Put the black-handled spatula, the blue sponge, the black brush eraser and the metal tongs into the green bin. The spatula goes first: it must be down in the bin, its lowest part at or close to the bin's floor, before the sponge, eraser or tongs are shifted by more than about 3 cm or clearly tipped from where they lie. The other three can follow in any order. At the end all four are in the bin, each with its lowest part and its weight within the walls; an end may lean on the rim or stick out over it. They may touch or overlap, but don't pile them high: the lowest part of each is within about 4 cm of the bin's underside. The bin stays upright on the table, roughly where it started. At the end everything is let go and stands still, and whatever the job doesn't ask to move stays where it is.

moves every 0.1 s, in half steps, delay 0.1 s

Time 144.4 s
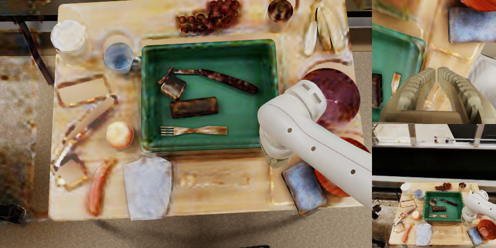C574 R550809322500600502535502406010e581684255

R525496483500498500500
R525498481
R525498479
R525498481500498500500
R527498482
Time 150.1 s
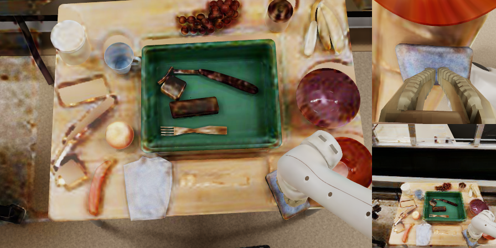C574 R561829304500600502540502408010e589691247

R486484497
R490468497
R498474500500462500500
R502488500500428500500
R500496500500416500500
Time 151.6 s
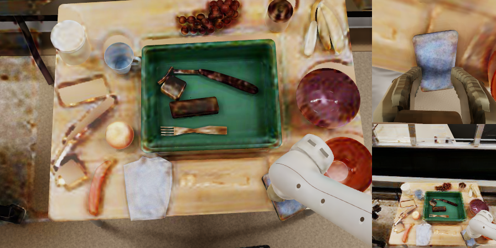C574 R560824303498600499593502537071e586685246

R502496500500494500521
R500498500500500500507
hold
hold
hold
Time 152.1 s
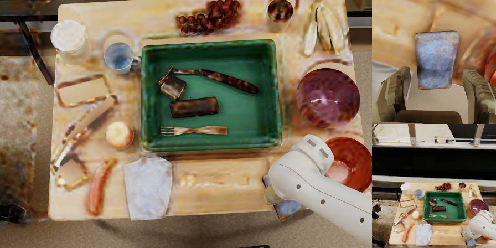C574 R560824303498600499592502539092e585685245

R500504500
R500510500500498500500
R500514500
R500514500500496500500
R500512500
R498512498
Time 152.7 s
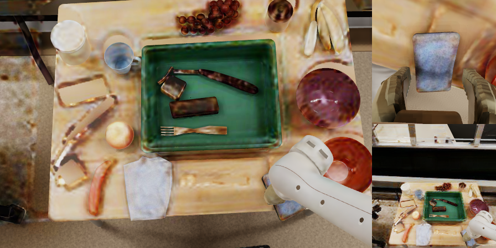C574 R560826303499600500591501541092e586686246

R498510498
R498510498
R500510500500498500500
R498512498
R498512498
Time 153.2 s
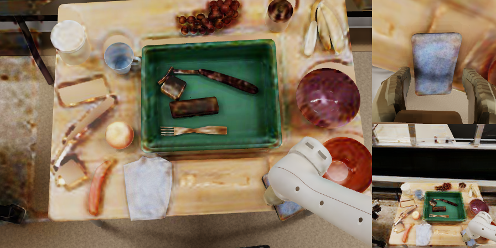C574 R560828303499600500591501542092e586687248

R498512498
R500512500
R498510500500500502460
R498508500500500502460
R500504500500500500460
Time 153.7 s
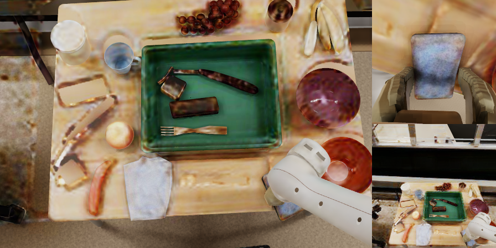C574 R560830303498600500591502542071e587688249

R502502500500500500460
R500502500500500500460
R500502500500500500460
R500480500
R500456500
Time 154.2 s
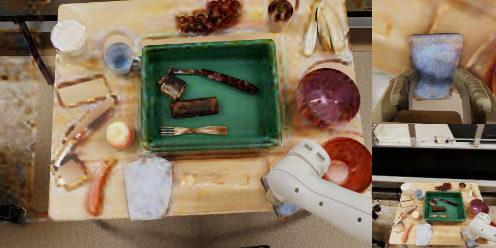C574 R560830303498600500591502542064e587688248

R500436506
R497430512500502500490
R490430525502508500490
R486436535502510500490
R484456533502508500490
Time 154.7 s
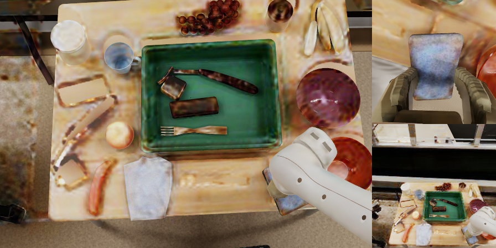C574 R559815305498600499592502539064e583681243

R484474531502506500490
R484484525
R484484527500504500490
R487484523
R486488525500506500490
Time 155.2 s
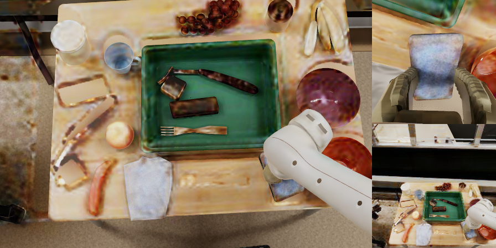C574 R556810312498600500594502535064e581679245

R488494527500506500490
R486496529500506500490
R484496527500506500490
R484496525500504500490
R487498523500506500490
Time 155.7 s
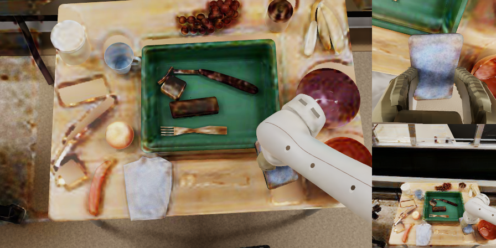C574 R552808319498600500595502530064e579680250

R486500525500506500490
R486500527500506500490
R484500527500506500490
R486500525500506500490
R486502525
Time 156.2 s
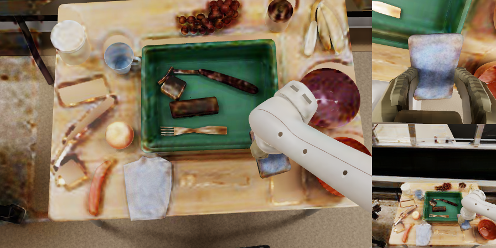C574 R549808325498600500597502524064e578681256

R486502527500506500490
R486500527500506500490
R486500527500506500490
R486500525
R486502525498504500490
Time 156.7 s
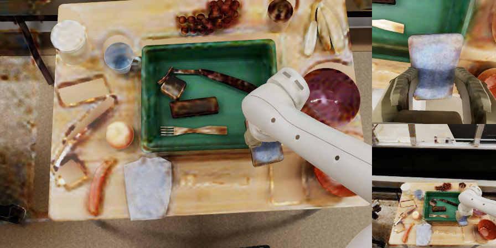C574 R546808331498600501598502519064e576683262

R486502527498506500490
R484502527500506500490
R484502527500506500490
R486502525
R486506525500504500490
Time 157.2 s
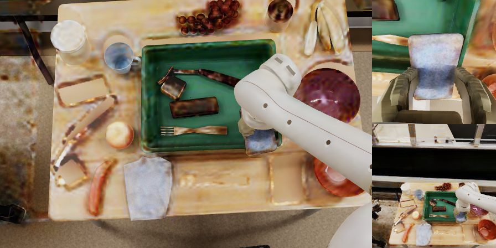C574 R543808338498600500599502515064e574686268

R487510523500506500490
R486512525
R486512525500504500490
R489510523500506500490
R491516519
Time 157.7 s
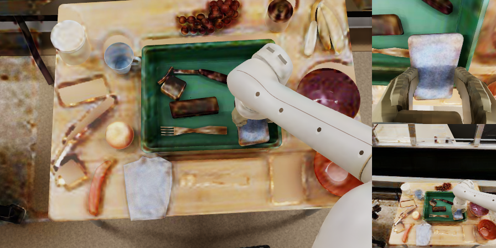C574 R540810344498600500599502510064e572689274

R491520517500504500490
R491524517
R491524517500502500490
R491522515500504500490
R493522512
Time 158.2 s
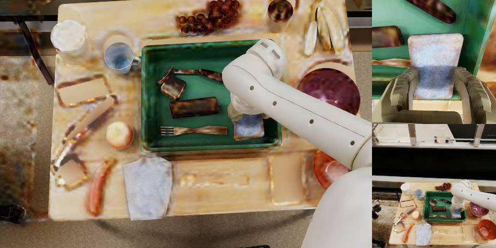C574 R538815348498600500600502507064e571693279

R496522508
R498520504
R498518504
R498516506
R498516506
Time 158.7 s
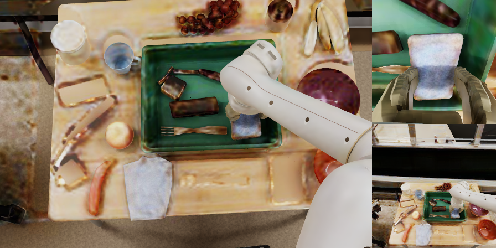C574 R537820349498600500600502506063e570696282

R498514504
R498512504
R498510504
R498510504
R498510502
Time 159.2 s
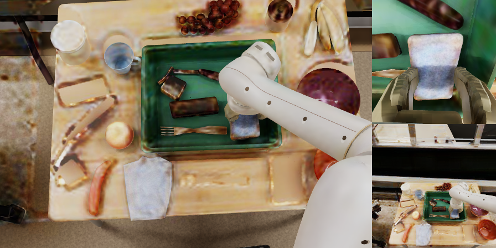C574 R537823350498600500600502506063e570698284

R500510502
R500510502
R500510502
R498510502
R498510502
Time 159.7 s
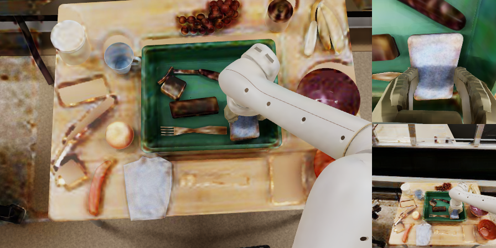C574 R537826350498600500600502506063e570699285

R498510502
R500510500
R500506500
R500504500500500500518
R500504500500500500518
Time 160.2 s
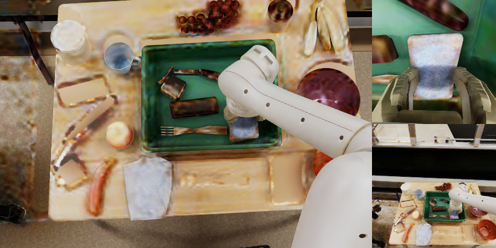C574 R537828350498600500600502506065e570700286

R500502500500500500515
hold
hold
hold
R500478502
R500456502
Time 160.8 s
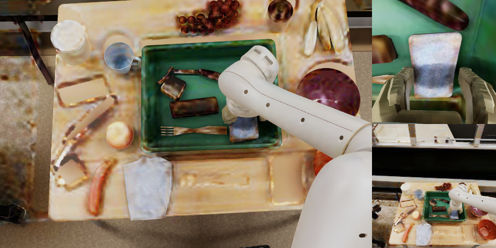C574 R537827350498600500600502506080e570699284

R500424502
R504406500
R514396497
R522396493
R531406490
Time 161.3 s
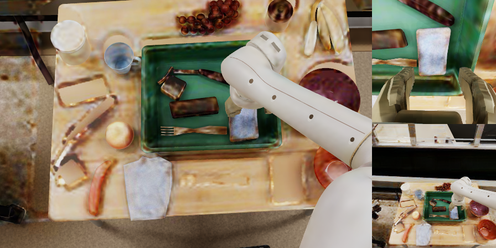C574 R538808349498600500600502507080e570690278

R533416486
R529434488
R523448491
R510474495
R504490498
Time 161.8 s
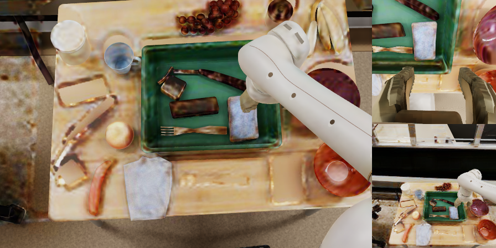C574 R544792346499600500600501506080e571682268

hold
hold
hold
hold
hold
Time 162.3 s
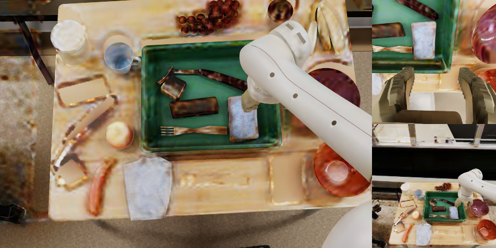C574 R545792346498600500600502506080e571682267

hold
hold
hold
hold
hold
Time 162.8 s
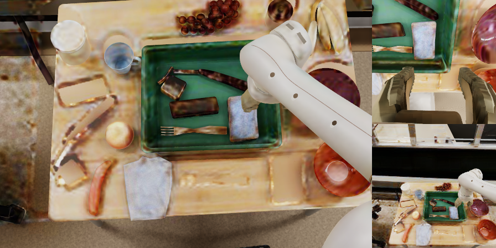C574 R545791346498600500600502506080e571682267

hold
hold
hold
hold
hold
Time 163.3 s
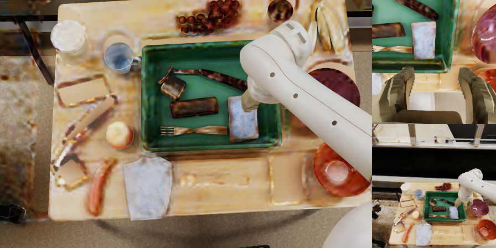C574 R545791346498600500600502506080e571682267

done
